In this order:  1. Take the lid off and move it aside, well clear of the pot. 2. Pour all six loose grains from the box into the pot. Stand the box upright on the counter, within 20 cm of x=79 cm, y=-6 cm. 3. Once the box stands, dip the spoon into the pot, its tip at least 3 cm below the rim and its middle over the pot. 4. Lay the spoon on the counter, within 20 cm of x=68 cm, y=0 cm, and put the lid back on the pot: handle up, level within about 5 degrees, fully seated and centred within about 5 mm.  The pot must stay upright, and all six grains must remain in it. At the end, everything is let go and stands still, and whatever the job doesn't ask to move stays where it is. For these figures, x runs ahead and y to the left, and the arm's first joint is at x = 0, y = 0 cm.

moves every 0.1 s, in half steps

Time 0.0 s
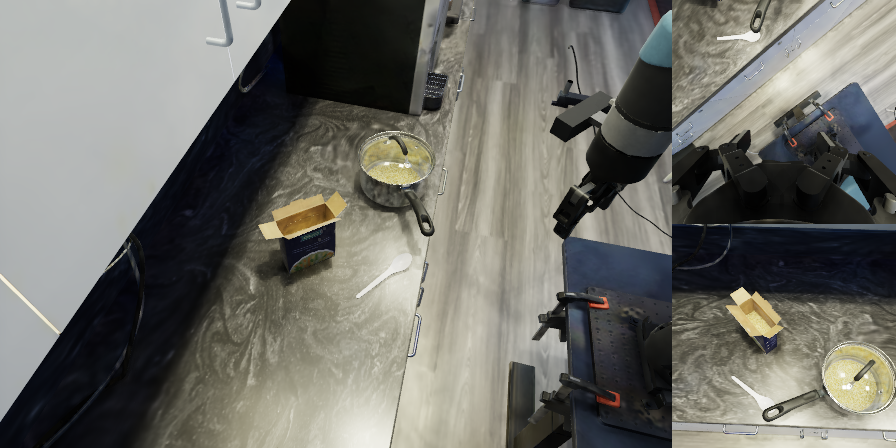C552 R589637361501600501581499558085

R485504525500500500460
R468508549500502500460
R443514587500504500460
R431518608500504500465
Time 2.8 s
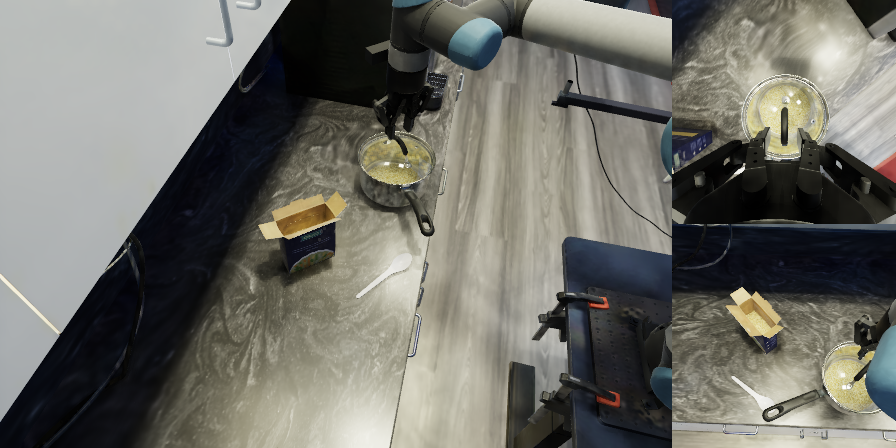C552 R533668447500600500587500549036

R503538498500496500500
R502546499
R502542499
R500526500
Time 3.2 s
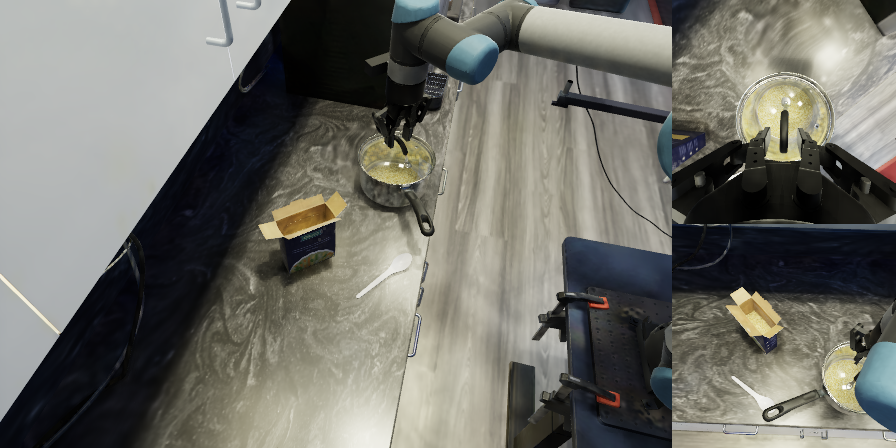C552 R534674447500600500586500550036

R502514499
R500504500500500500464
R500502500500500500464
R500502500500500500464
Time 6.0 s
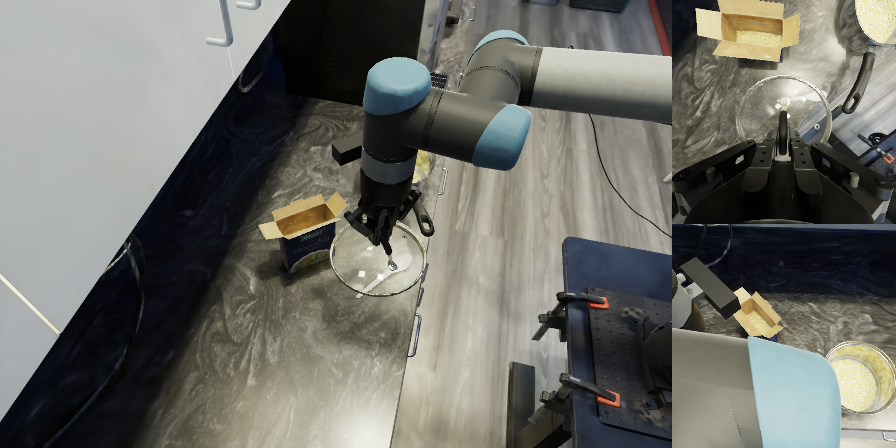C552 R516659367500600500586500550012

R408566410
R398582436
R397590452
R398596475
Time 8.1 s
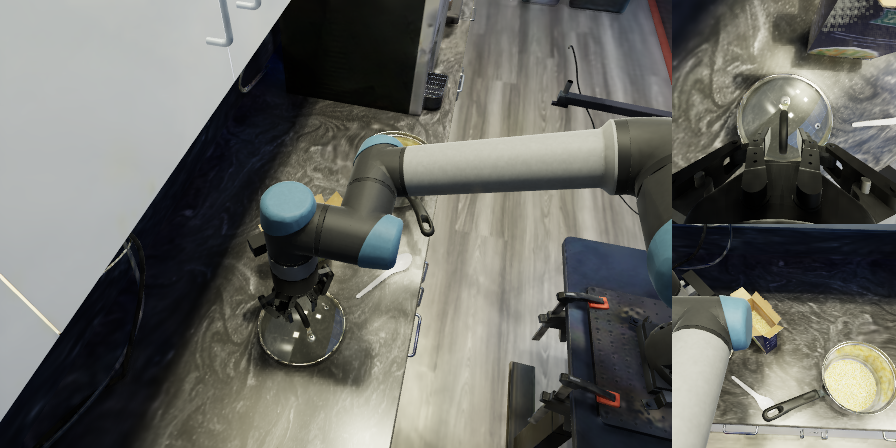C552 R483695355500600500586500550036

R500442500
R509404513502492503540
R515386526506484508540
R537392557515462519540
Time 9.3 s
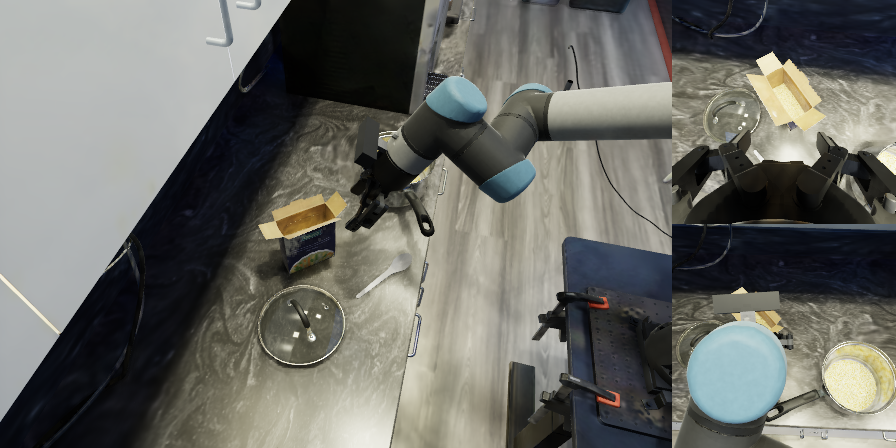C552 R507670395446584500506504600085

R536544599503426547500
R507560570499432542500
R485566546498440536500
R469558514497458524500
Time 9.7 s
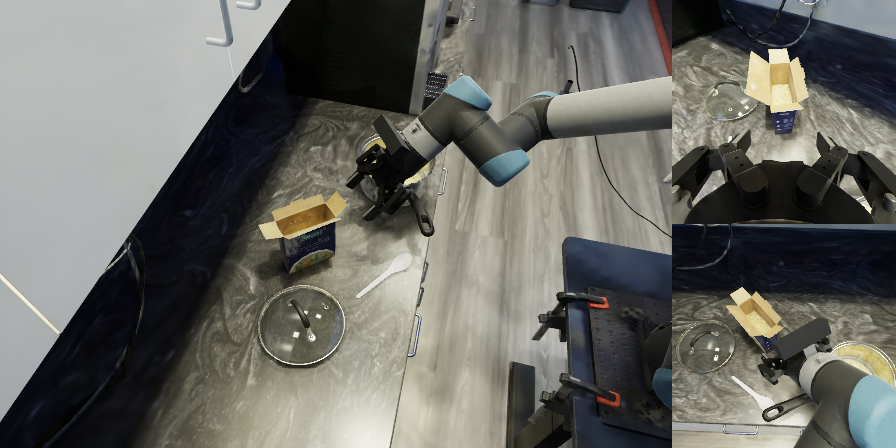C552 R508681406432569473464501593085

R467548505496470519500
R479524497498486508500
R489508502499494503500
R499496503
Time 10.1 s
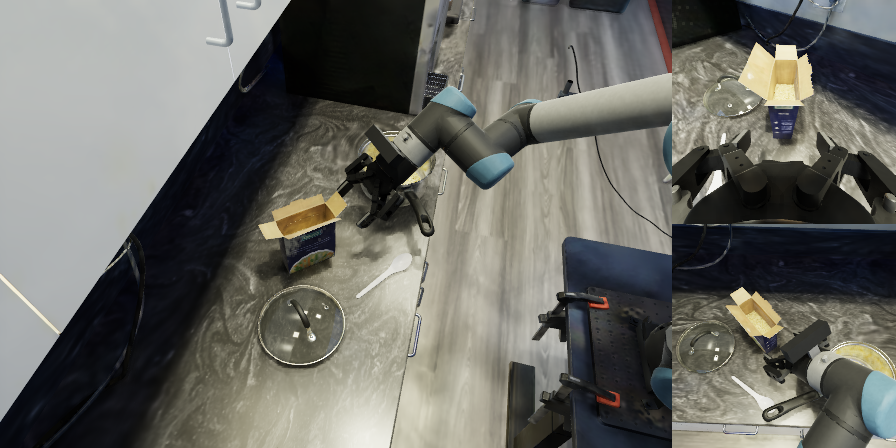C552 R505686406432565466455501590085

R498494504
R499494503
R499496503
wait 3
R486516493502502499500
R472536483502504496500
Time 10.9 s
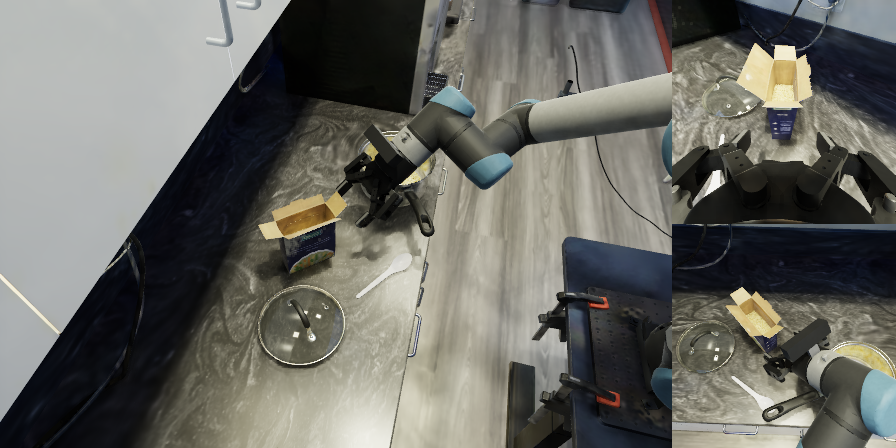C552 R503687406432565467456500590085

R453560474502504496500
R444568471502502496500
R448560473
R458546478
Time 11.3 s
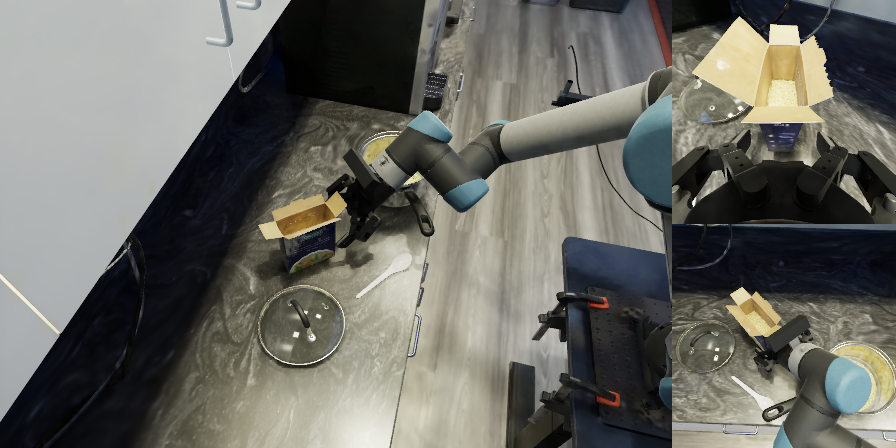C552 R494697401432567469457499590085

R479526487499500498460
R490514492499500498460
R499504498499500498460
R499504498500500500460
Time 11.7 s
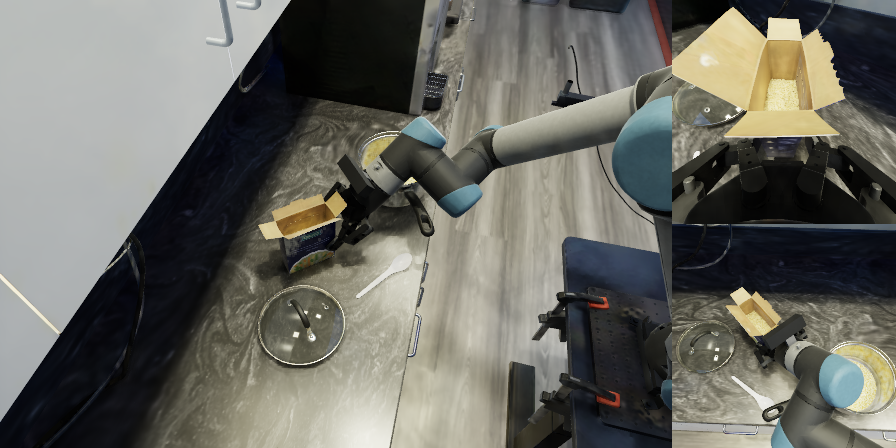C552 R493699400433567468457500590051

R499504498500500500460
R501504497500500500460
R501504497499500498461
R501504497499500498461
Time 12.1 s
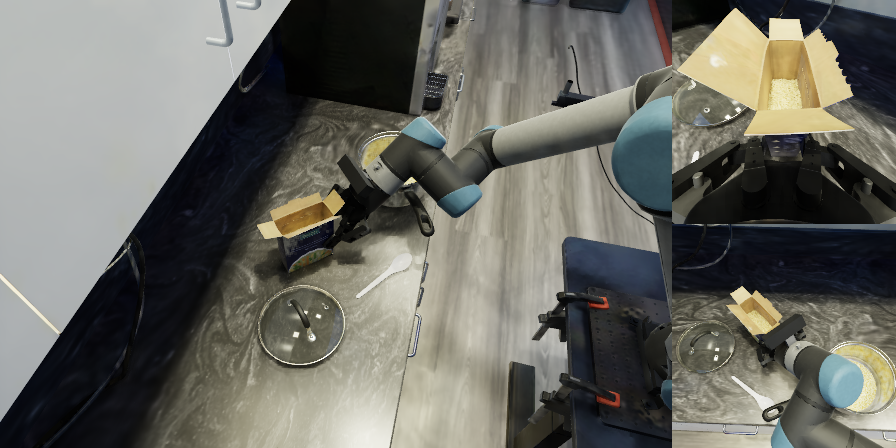C552 R492699400433567468457500590039

R501504497500500500461
R501504497
R502504499
R502504499
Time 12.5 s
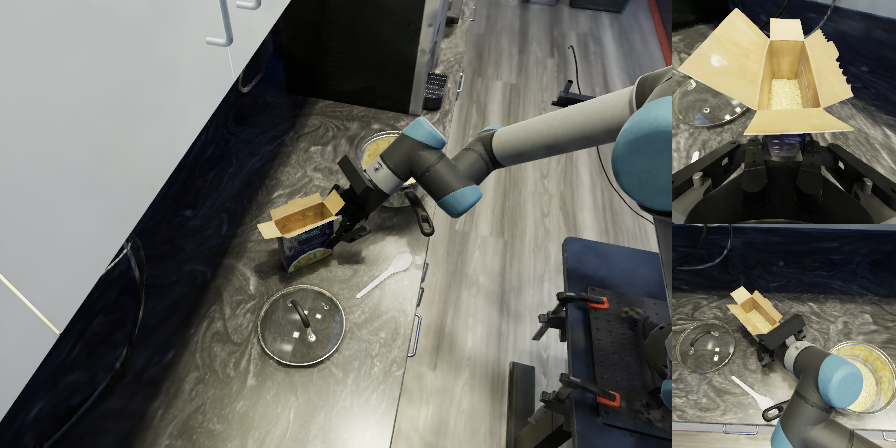C552 R492699400432567469457499590039

R502504499
R502504499
R502504499
R502478499
R502452499499502498490
R507406503494512495490
R512378507490522492490
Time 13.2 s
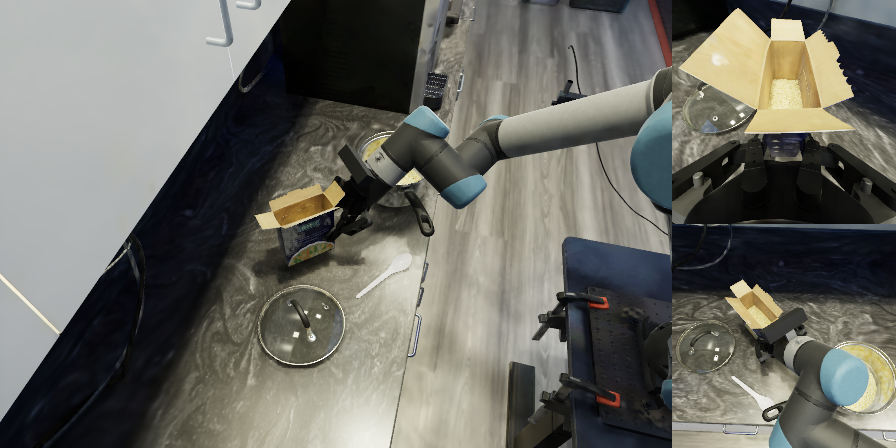C552 R493690400433568469461503592039

R522358511481540486490
R530360516474554484490
R536376521466566482490
R539390522464570486490
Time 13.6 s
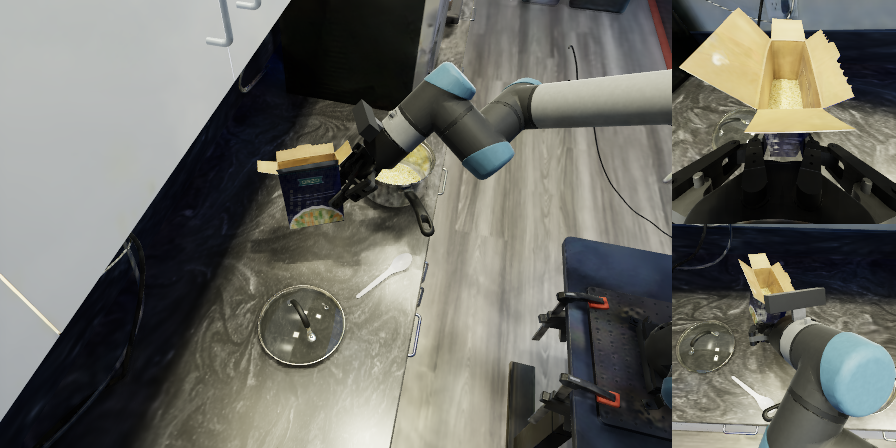C552 R499667403432571480496523597039

R542420522459574489490
R543438521458574492490
R543464521456574499490
R543474521457574500490
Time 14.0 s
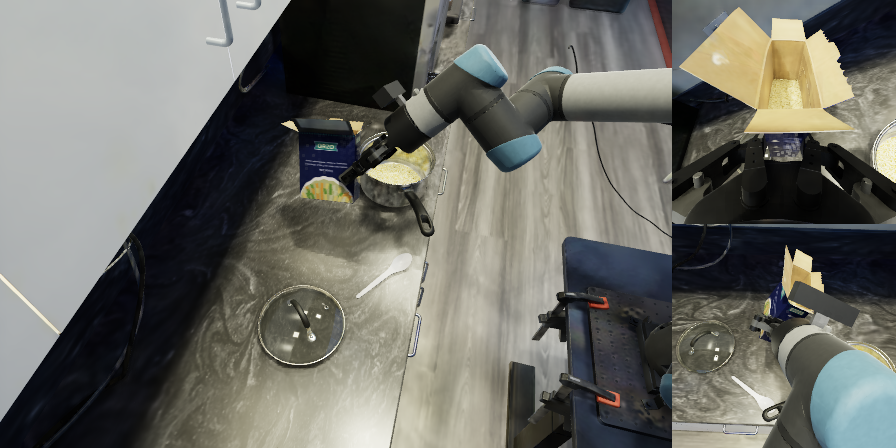C552 R507659406430571493540547578039

R543488521457574508490
R543494521458574509490
R541502521460570515490
R541504521462568516490
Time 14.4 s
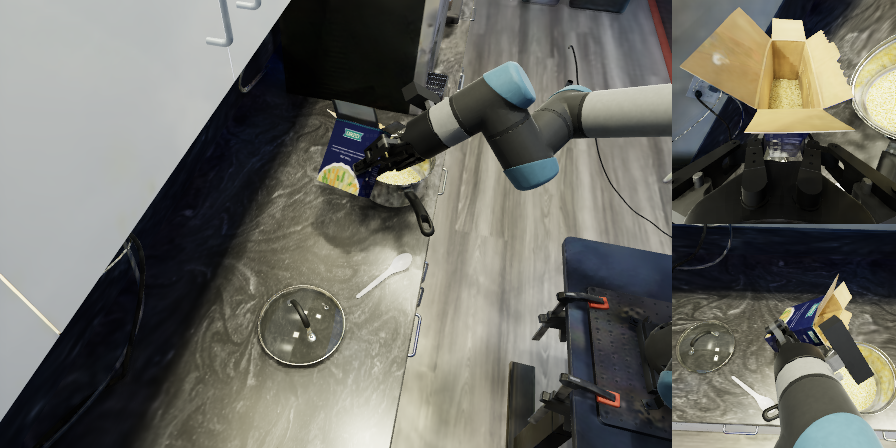C552 R514660410426567508564567537039

R534506518470558516490
R530504516474552515490
R522502511482538512490
R518500509486530512490
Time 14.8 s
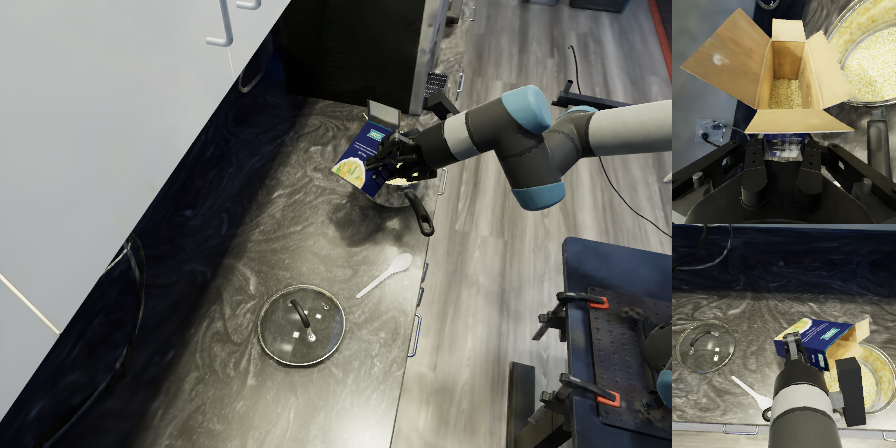C552 R519662412425563520565575505039

R509496503495514506490
R503494501498506504490
R500492500
R500490500
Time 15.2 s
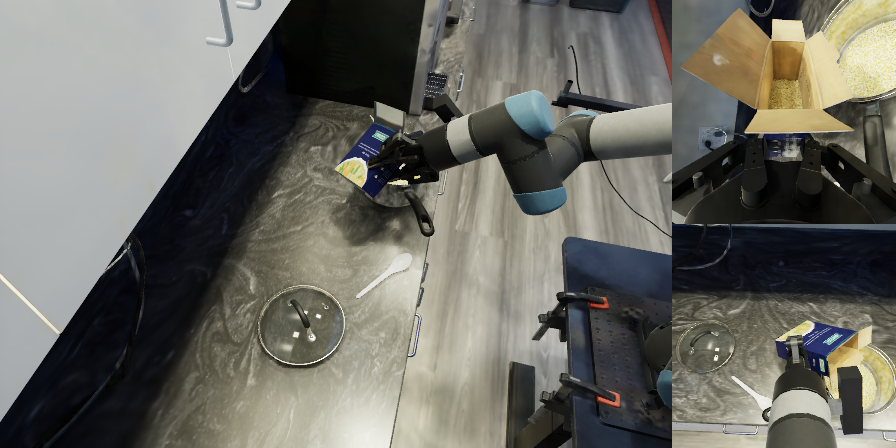C552 R520663412425563522564576501039

R500490500
R500490500
R500494500
R500496500
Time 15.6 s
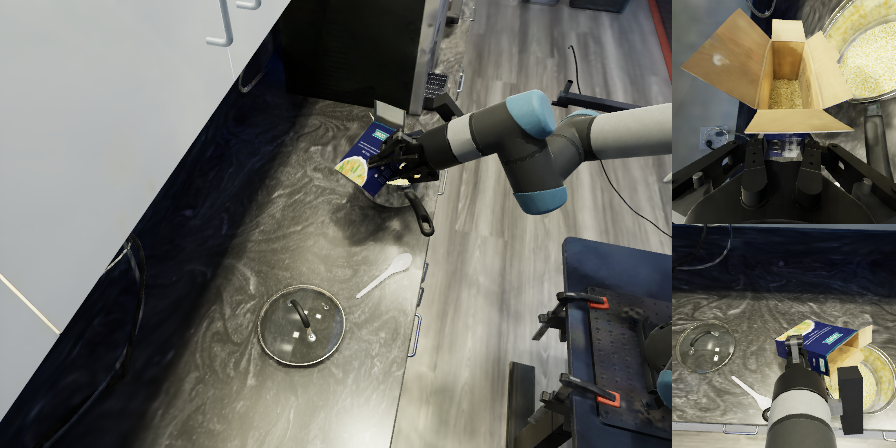C552 R520662412425562522564577501039

hold
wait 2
R501500504491502511490
R501500509481504525490
R504502517463508545490
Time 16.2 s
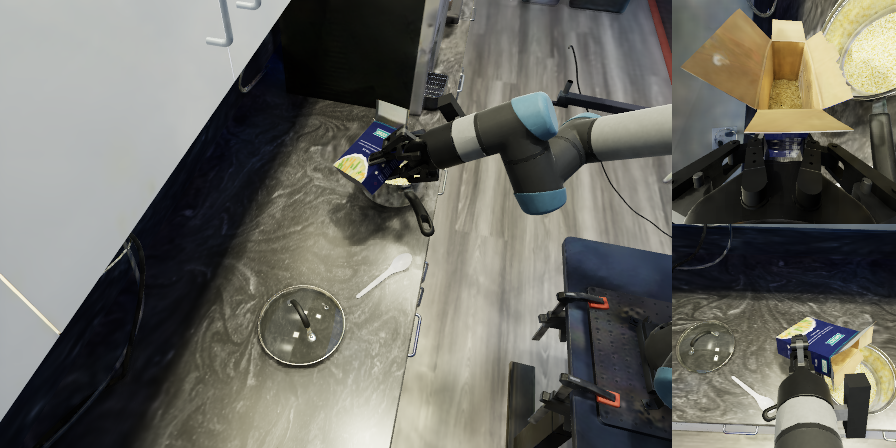C552 R520661413419555519555583494039

R506504520453510556490
R512504525445512564490
R514500527443512565490
R521492531446512566490
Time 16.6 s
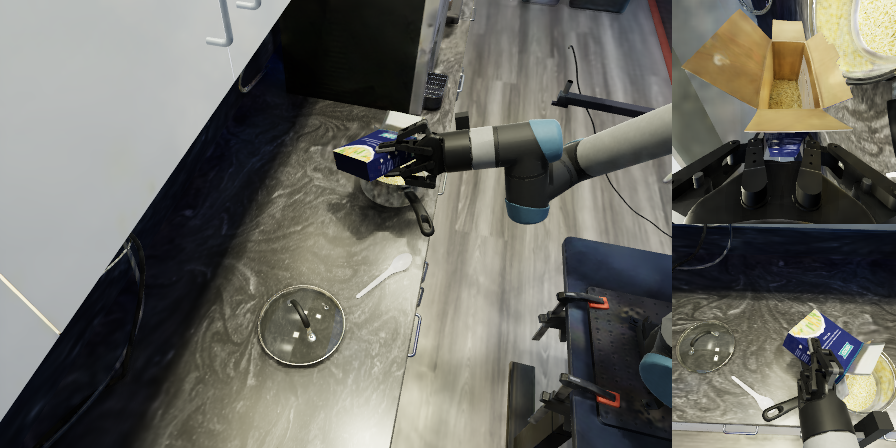C552 R522660418404524512517591462039

R525482534447512565490
R531480535454512560490
R530484533458510555490
R525492526470508542490
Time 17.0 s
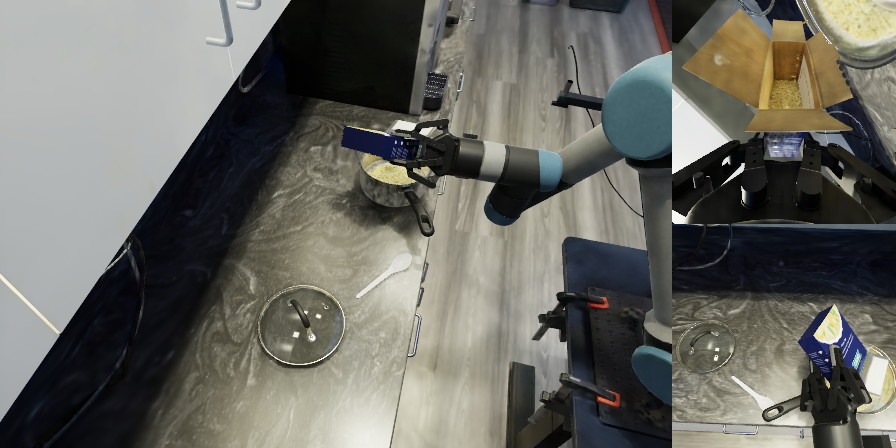C552 R527656423402490517482577438039

R517496522478506532490
R509500513488504515490
R503504508495502506490
R501506504
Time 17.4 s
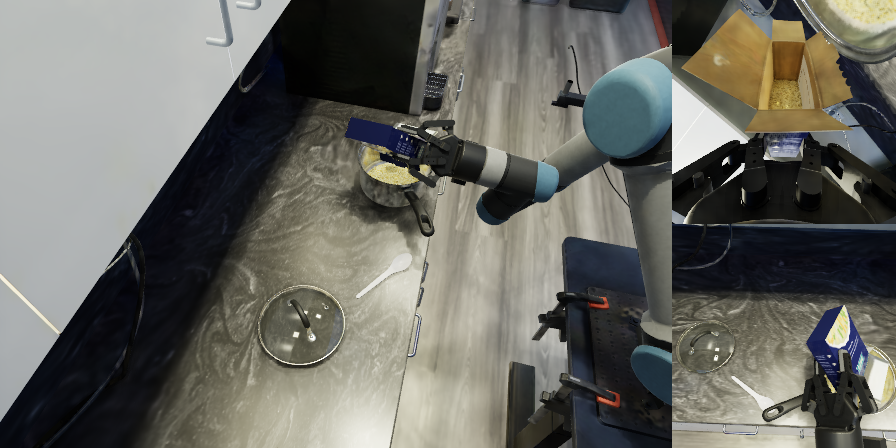C552 R529655425404481520473570434039

R501504504
R499504503
R499504503
hold
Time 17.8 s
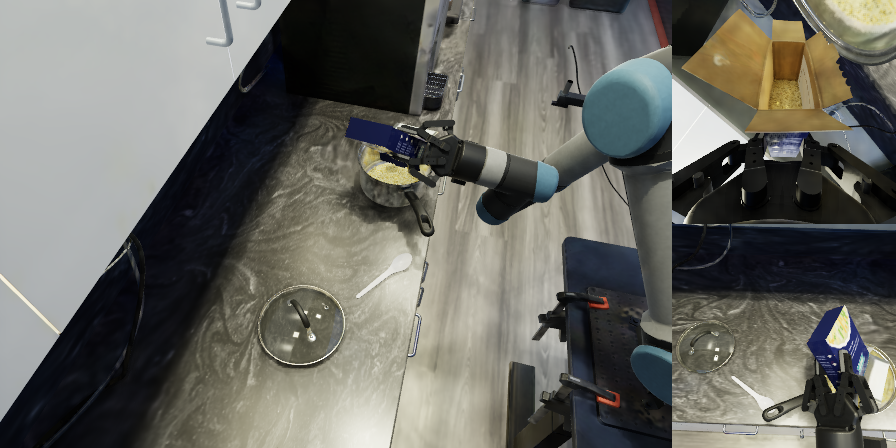C552 R529655425404481520473570434039

hold
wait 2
R496500498510498486490
R493498493520496472490
R485494486534494450490
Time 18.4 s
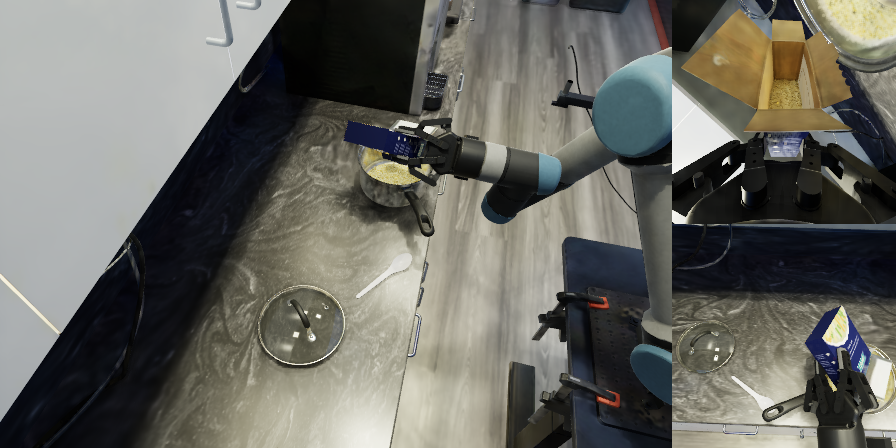C552 R528656425402491517482577439039

R480492482543494439490
R471490479554492430490
R464490476557490427490
R453490474557488427490
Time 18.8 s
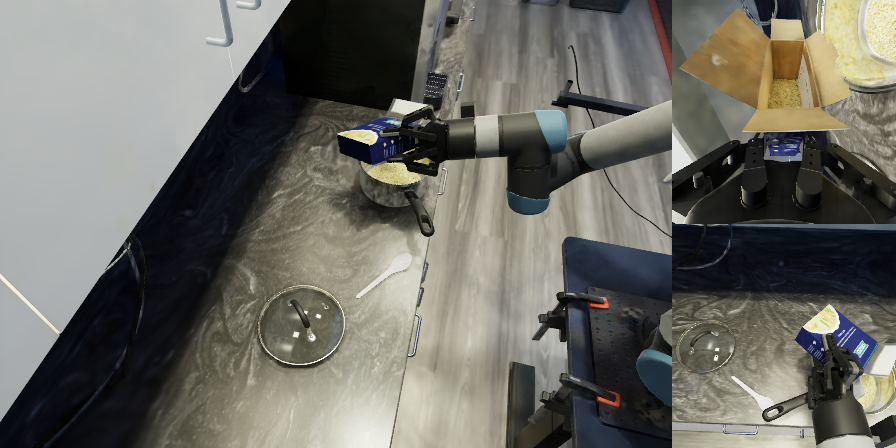C552 R522655422406530516523591466038

R448492473558488429490
R432492474559486431490
R422492474560486432490
R403498471562484434490
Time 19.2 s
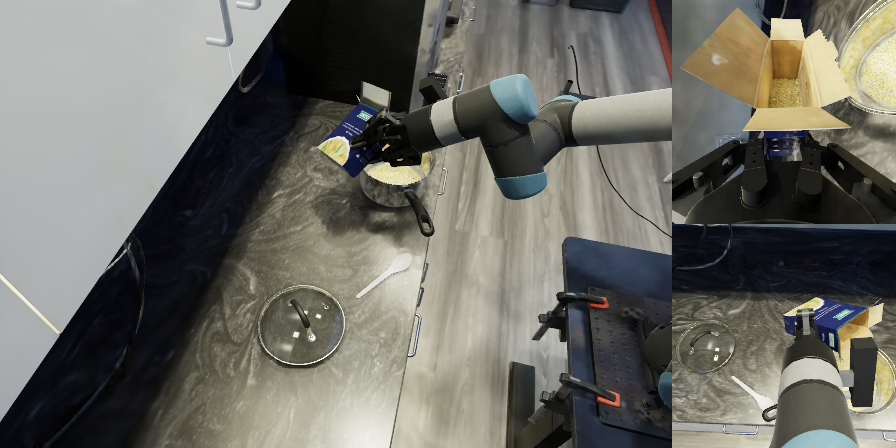C552 R510655418425561526564577502039

R393504471561484437490
R388530470559484438490
R388550470558486439490
R396584472555486446490
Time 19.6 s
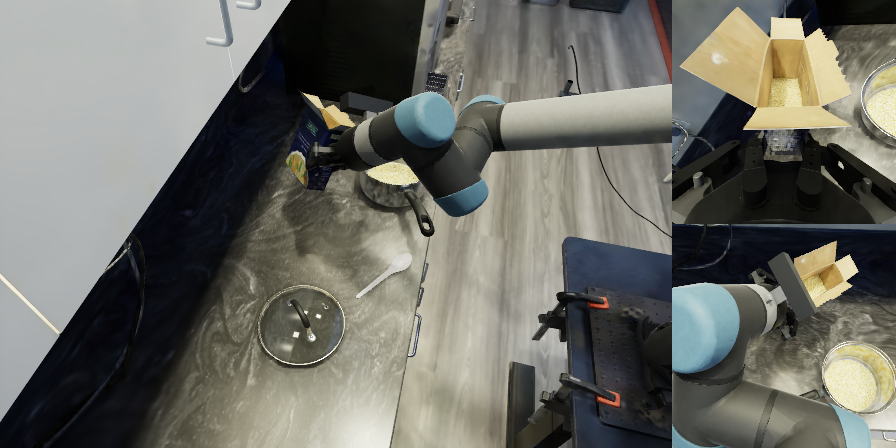C552 R490662413449573546586540532039

R402604473551488451490
R418624476543490461490
R425628476539492464490
R450622483526494478490
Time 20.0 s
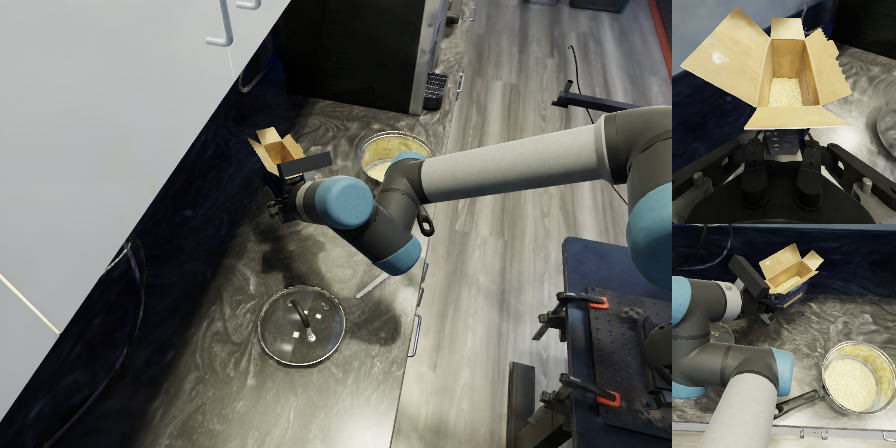C552 R475684409464569563590506544039

R465608488519496485490
R486580493508498494490
R491560494
R498530497
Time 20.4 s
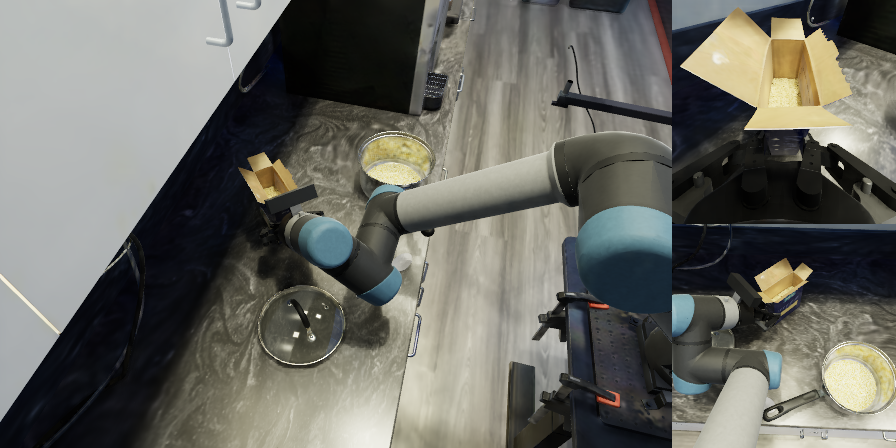C552 R472698408467567567589500545039

R499514496
hold
hold
R501500497500500500531
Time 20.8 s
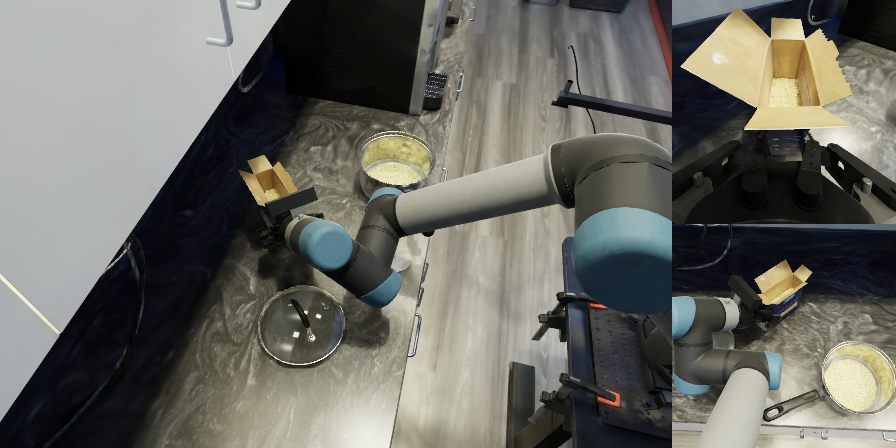C552 R472699408467567567589500545039

R501500497500500500531
R501500497500500500531
R501500497500500500526
R500498500500500500515
